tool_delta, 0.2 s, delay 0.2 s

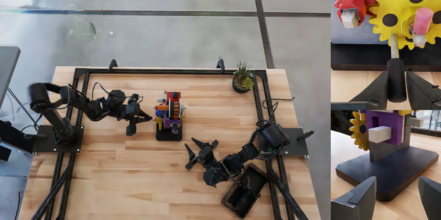R 105 976 278, -63 12 77, 77 -1 63, 35. L -85 979 397, 87 50 -2, -2 0 -100, 14. Camera 1030, 0 91 41, 100 0 0

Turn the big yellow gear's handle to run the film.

R500500500500500500501 L515491491500500501486
